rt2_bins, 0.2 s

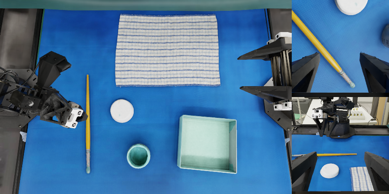R 1 -184 284, 0 100 1, 100 0 2, 59. L -62 208 125, -4 -44 -90, -43 -80 41, 48. Camera -137 12 666, 22 2 -98, 1 -100 -1

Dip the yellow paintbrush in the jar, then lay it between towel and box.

0 128 128 128 128 128 128 2 122 130 115 151 128 154 66
